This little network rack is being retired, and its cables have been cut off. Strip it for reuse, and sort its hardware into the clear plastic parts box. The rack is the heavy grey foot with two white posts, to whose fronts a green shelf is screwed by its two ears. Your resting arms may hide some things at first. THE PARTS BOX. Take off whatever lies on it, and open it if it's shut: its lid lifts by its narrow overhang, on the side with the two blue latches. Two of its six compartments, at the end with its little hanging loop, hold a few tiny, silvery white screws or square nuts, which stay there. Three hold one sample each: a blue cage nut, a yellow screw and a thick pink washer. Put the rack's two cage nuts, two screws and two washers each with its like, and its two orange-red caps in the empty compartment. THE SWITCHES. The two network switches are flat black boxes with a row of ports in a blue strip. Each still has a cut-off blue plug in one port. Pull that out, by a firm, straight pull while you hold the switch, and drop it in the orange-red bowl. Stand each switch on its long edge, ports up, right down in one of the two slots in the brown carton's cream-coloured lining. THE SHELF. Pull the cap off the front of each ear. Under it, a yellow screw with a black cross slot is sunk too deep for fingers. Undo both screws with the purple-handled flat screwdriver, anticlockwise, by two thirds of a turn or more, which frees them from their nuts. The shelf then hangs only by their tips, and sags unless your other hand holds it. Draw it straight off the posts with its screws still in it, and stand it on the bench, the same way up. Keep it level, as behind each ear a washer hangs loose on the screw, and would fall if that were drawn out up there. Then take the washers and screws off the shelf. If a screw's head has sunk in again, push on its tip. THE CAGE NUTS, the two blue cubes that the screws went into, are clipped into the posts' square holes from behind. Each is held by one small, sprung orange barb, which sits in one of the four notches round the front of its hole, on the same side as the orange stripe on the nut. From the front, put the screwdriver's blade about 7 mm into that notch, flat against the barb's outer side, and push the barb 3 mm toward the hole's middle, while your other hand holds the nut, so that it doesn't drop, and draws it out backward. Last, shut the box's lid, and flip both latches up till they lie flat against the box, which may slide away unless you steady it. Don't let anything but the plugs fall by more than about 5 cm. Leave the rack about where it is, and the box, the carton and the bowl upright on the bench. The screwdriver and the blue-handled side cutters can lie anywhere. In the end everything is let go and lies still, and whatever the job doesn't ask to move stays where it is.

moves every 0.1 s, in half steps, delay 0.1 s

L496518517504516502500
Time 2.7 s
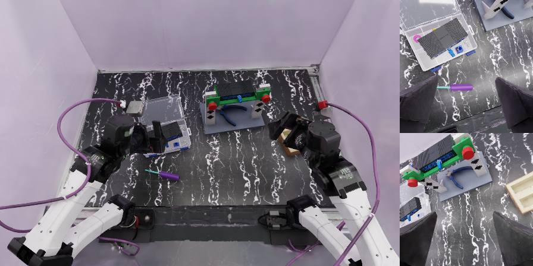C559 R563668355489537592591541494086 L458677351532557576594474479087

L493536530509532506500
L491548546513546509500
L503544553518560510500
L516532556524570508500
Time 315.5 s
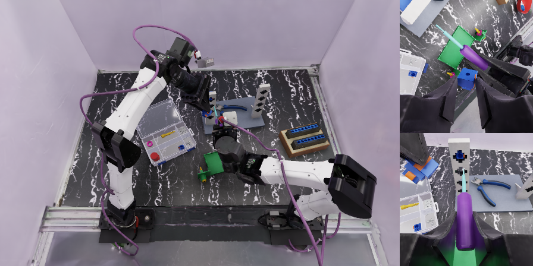C559 R513686367485516598599501515022 L501669374561578510570452447027

R503486508 L426552462500524533490
R503486508 L422552459504526536490
R503488508 L411558452506532539490
R503494505 L404560452508534542490
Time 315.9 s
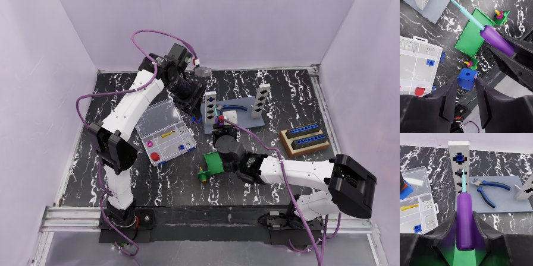C559 R513685368486515598599501514022 L492676371551586508570465438027

L423544461504528533490
L424546465505528535490
L421550465506528536490
L428548465501524532490
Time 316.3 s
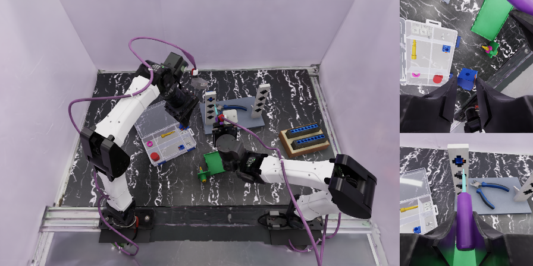C559 R513684368486515598599500514022 L482681367538592508565479427027

L425548467504526533490
L424546473508528535490
L432546472505524530490
L438558477504520528490
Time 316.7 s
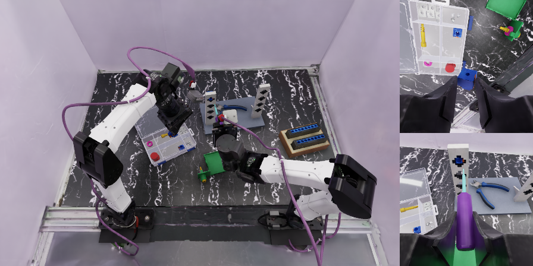C559 R513684369486515598599500514022 L472687363526596509558492419027

L447570484503518524490
L460592490500514519490
L473598495497508514490
L487572501497504507490
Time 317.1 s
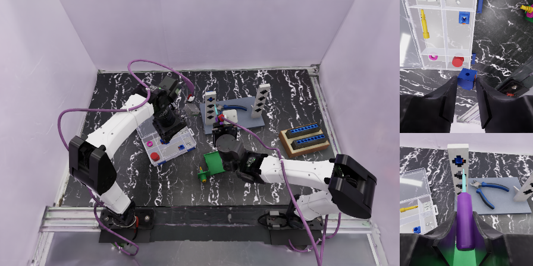C559 R513684369486515598599500514022 L466697361517598510551500414027

L493564504
L496558500
L494562494493502504490
L492558491492502505490
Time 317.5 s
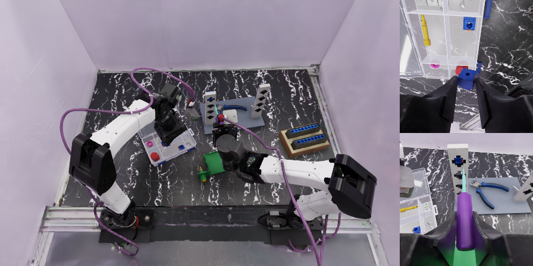C559 R513684369486514598599500514022 L465704363518598513550502414027

L491554489490500506490
L490550488490500506490
L490550485488500507490
L488550481486500509490
